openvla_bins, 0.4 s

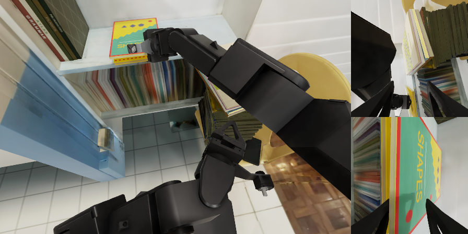R -103 -265 599, -51 -27 82, -13 -91 -39, 50. L 128 36 380, 44 -64 64, -10 67 74, 49. Base. Camera 445, -1 -50 -87

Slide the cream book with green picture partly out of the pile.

133 140 104 129 131 126 127 128 128 128 128 128 128 126 128 128 128
